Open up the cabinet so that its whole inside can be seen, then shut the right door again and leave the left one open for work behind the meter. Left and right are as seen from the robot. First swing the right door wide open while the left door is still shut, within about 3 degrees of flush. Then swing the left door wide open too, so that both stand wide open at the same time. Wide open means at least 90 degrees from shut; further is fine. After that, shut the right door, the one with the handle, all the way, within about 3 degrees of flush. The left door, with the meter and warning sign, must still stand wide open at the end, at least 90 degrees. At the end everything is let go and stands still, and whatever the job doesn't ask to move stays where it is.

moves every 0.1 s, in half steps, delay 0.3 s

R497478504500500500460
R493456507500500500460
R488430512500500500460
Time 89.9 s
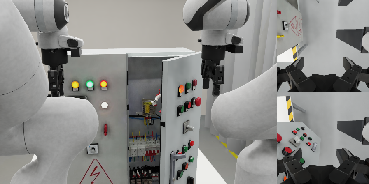C516 R561564470501600499511499401085e576479353 L437564453501600498514498401085e453478337

R484412514498500500460
R480406513498500500460
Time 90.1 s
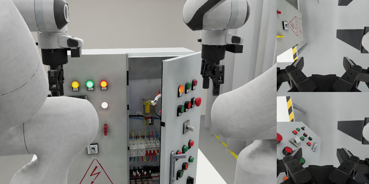C516 R561562471501600500511500401069e576479353 L437564453501600498514498401085e453478337

R473406518496500499460
R467408521496502499471
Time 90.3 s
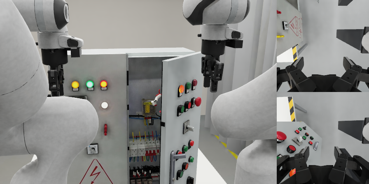C516 R561556472501600501511501401043e576479353 L437564453501600498514498401085e453478337

R462412527494502499485
R466438523494502501500
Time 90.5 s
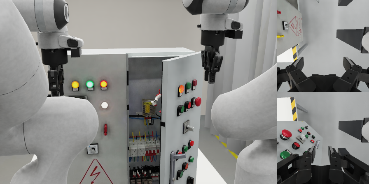C516 R560548473501600502512502401015e576478353 L437564453501600498514498401085e453478337

R459446531492502501500
R452448538492504501500
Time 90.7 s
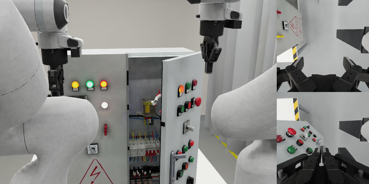C516 R558541474501600503512503401001e576478354 L437564453501600498514498401085e453478337

R448448541492504501500
R438446550492504503499
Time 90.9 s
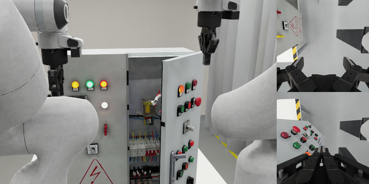C516 R557536476501600503512503401001e575477356 L437564453501600498514498401085e453478337

R431448555492504503499
R445464545490504503499
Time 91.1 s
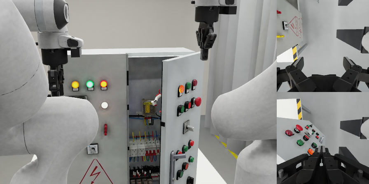C516 R554532479502600503512503401001e575476359 L437564453501600498514498401085e453478337

R439472548490502501499
R434478553492502501499
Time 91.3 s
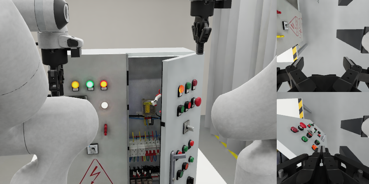C516 R550527482501600504512503401001e574474363 L437564453501600498514498401085e453478337

R423486560492504503499
R414492562492504503499
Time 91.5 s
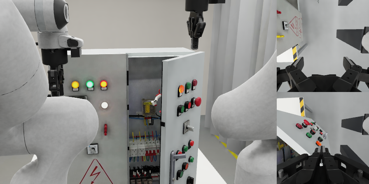C516 R547524485502600503512503401001e573473367 L437564453501600498514498401085e453478337

R414508562492504503499 L514504516507494505460
R414522562492504501499 L528508532515490508460
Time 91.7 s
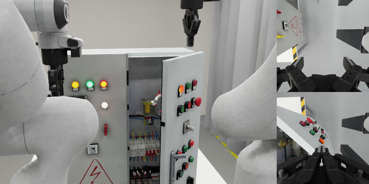C516 R542523489502600503512503401001e572472372 L437564453501600498514498401085e453478337

R421544555492502503499 L547514551522482513460
R428560552493502503499 L562522559528478516460
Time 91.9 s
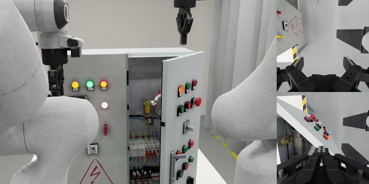C516 R538522492502600503512503401001e571471376 L437564454501600499514498401084e453478337

R444574540 L570528563530476516460
R460584529 L573532565530476516460
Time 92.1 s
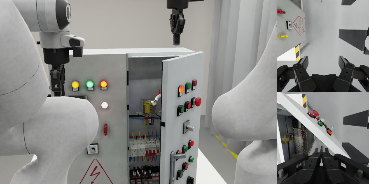C516 R531524497502600501512501401001e569470383 L439563458497600505518505402050e454479337

R487578506 L571534565528476516475
R512574484 L567534566528474516491
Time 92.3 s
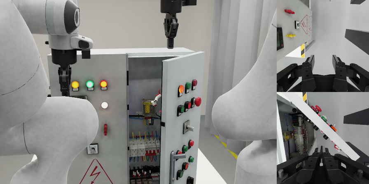C516 R527529500502600500513500401001e568470388 L443564463491599513523514404025e455479337

R535554465 L561534569528474516500
R551536453 L556534573528476518500
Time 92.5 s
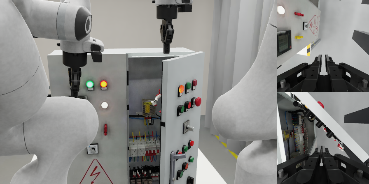C516 R525535502502600500513499401001e567470390 L450565468486597521527524407001e458478338

R563518444 L554534572526476518500
R569506439 L558532573526476518499
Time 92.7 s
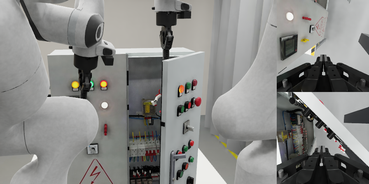C516 R527540502502600498512498401001e568470390 L455566473481594528532533411001e461478340

R576500438 L562528576526476518499
R586500434 L566526578526478516499
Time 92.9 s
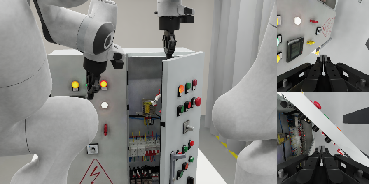C516 R531542499502600497511497401001e569470387 L460568477475591534536541416001e465477344

R596502437 L569526579526478514499
R600504440 L572524577526478514499
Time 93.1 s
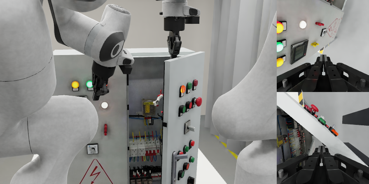C516 R535542496502600498510498401001e570470383 L464570482467586539538549422001e470477348

R603506446 L572524575526480514499
R604506450 L572522575527480512499
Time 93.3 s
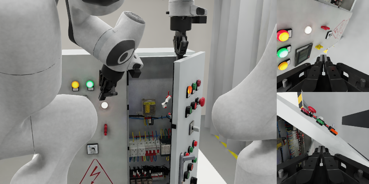C516 R541541493501600499510499401001e571471378 L469572487461581543540557428001e475478352

R607508457 L572520573527480512499
R610508463 L570518573526478514499
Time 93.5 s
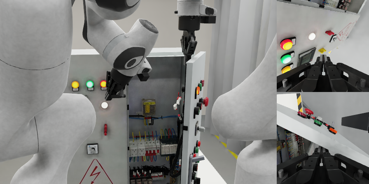C516 R546541491500600499510499401001e572471374 L473573490456578546541562433001e480479356

R611508470499498494499 L565512568526478518499
R607508475499498494499 L555504565527478520499
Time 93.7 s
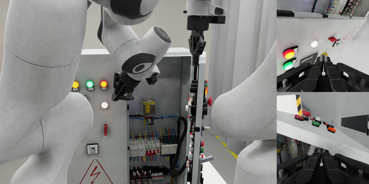C516 R554541489498600500510500400001e573472370 L481576497451572550542569441001e487481363

R586508478497498493499 L537496550523482522499
R573508482497498493499 L528496542523484522499
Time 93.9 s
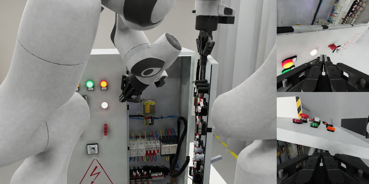C516 R561541488498600500510501400001e574473368 L487578501448569550545572447001e493484368

R563508485497498493499 L521498535521486519499
R554506488499496494499 L520500531518486517499
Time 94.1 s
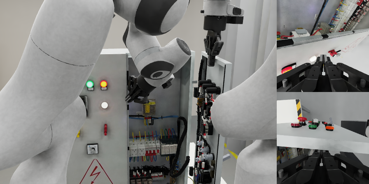C516 R568541488498600500509501400001e574473368 L492579505444565551545576452001e498487371

R550506489499496496499 L518502527516486514499
R546506490499496496499 L515502524514488512499
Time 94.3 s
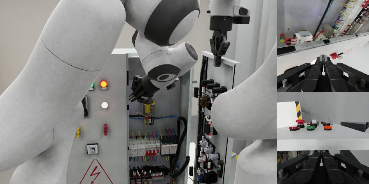C516 R572541488499600500509500400001e575473367 L494579508441561553543579457001e502491372

R544506492499498496499 L513502522513490510499
R539506494499498494499 L509502520511490508499
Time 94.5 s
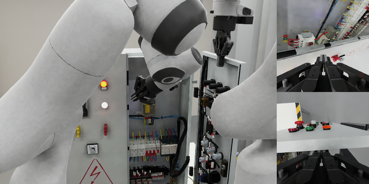C516 R574541488499600500509500400001e575473367 L496579509438558553542582460001e506494372

R539506496499498494499 L508502517509490507499
R537504497499496494499 L508502515509490507499
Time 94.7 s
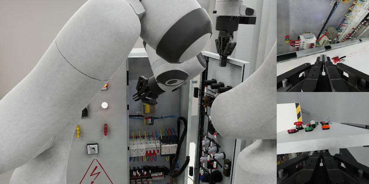C516 R576541488498600500509500400001e575473367 L498579511436555554541583463001e508497373

R535504499499496494499 L508504513509490507499
R531504498499498496499 L505504511507492505499
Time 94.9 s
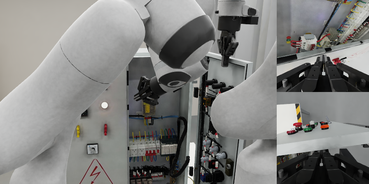C516 R578541487498600500509500400001e575473367 L499579512435554554540584464001e510498373

R526504500499498496499 L501504508505494505499
R522504499499498496499 L497502506505494505499
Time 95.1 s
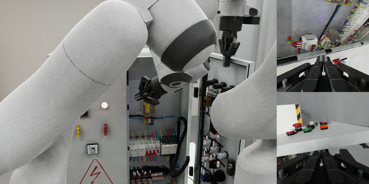C516 R579541487498600500510500400001e575473367 L499579512434553554540585466001e511500374

R520504499499496494499 L495502503504494503499
R518504501499496494499 L495502503504494503499
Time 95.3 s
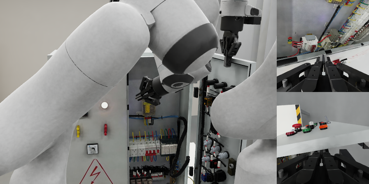C516 R580541487498600500509500400001e575473367 L500579513434552554540585466001e511500374

R518504501499496494499 L495502503504494503499
R516504500 L497502504503496505499
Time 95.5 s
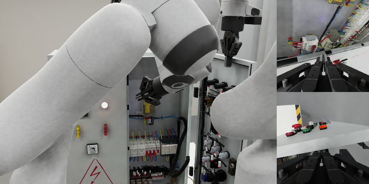C516 R580542487498600500509500400001e575473367 L500579513434552554540585466001e512501374

R512504500 L499502504
R506504501
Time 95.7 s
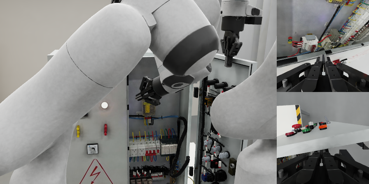C516 R581542487499600500510500401001e575473367 L500579513433552553540585467001e512501374

R500504500
R496504501
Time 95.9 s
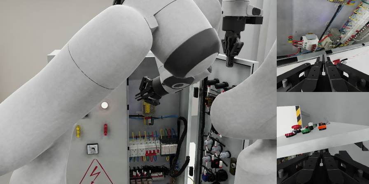C516 R582542487500600500511500401001e575473367 L499580513432551553540586468001e513502374

R496504501
R496504501
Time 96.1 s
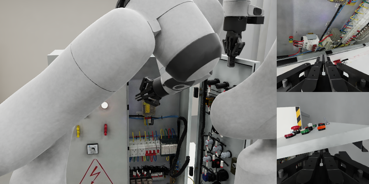C516 R583542487501600500511500401001e575473367 L500580514432550553539587469001e514503374

hold
hold
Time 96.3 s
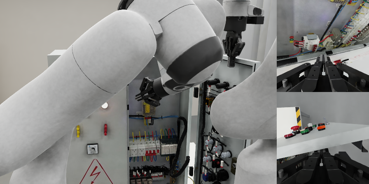C516 R583542487501600500511500401001e575473367 L500580514431549554538587469001e514504374

hold
hold
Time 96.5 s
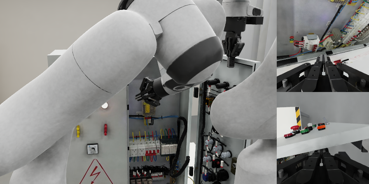C516 R582542487501600499511499401001e575473368 L500580514431549554538587469001e514504374

hold
R488478496 L499498520
R479460493 L498500542
R475432490 L494500568
R472410486 L491504588
R488398488 L482506598
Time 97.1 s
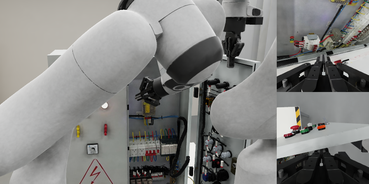C516 R582541488502600500512500401001e574473368 L499579515431549553539587470001e514504376

R501394492499506504499 L477508604
R528408502499506504499 L464508596
